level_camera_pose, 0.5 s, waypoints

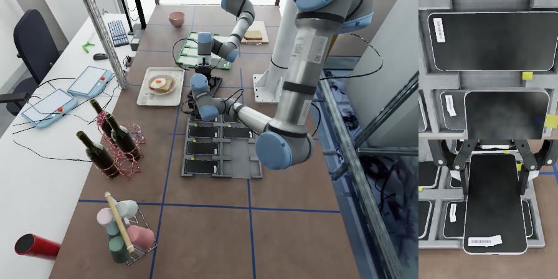R -39 905 979, -3 90 -44, -100 -1 4, 74. L -44 907 845, 1 94 35, -100 -1 5, 76. Camera 995, -1 82 58, 100 1 0
R490726495497590456400499504074 L489727461501594535400499505076

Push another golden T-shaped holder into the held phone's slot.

R495715518500600501401501487018 L487727421501594535400499505036
